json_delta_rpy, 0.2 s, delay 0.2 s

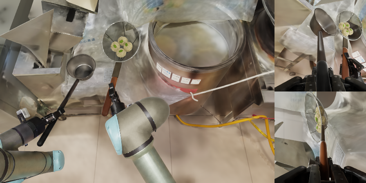R 554 144 733, 95 30 -2, 3 -16 -99, 18. L 382 361 810, 68 -42 -59, 6 -78 62, 24. Camera 64 -17 1681, 44 3 -90, 1 -100 -2

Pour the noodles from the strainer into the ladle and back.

{"right": {"position": {"x": -0.3, "y": -0.9, "z": 2.0}, "grip": 0.00}, "left": {"position": {"x": 1.2, "y": 0.5, "z": 0.2}, "grip": 0.00}}
